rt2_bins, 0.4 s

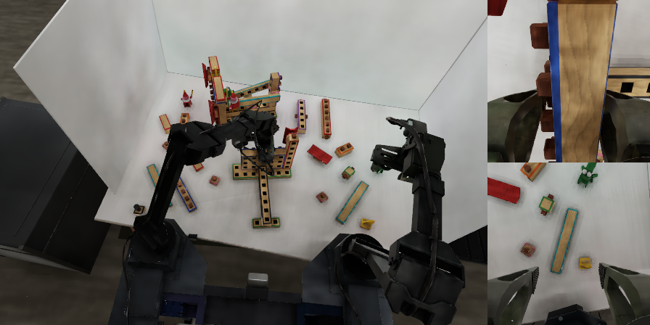R 222 -357 264, 21 -6 -98, -32 -95 -1, 66. L 362 -11 78, -1 -2 -100, -99 -12 1, 43. Camera -197 31 996, 50 3 -87, 7 -100 1

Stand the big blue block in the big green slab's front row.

0 127 129 128 128 128 128 1 130 133 126 130 126 128 255
